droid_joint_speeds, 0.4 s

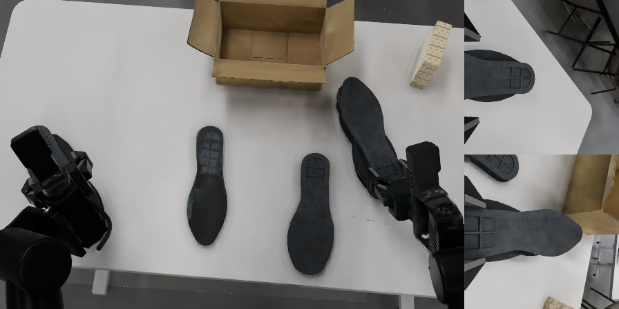R joints -14 -29 17 -95 -23 45 12, 546 -229 62, 67 32 -67, 43 -90 0, 54. L joints 1 3 14 -122 51 59 66, 431 369 128, 51 49 -71, 69 -72 0, 80. Camera 142 6 1094, 36 5 -93, 15 -99 0

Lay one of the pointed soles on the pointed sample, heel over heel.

[-0.01, -0.04, -0.07, -0.21, -0.07, 0.23, -0.03, 0.75, 0.00, 0.00, 0.00, 0.00, 0.00, 0.00, 0.00, 0.25]
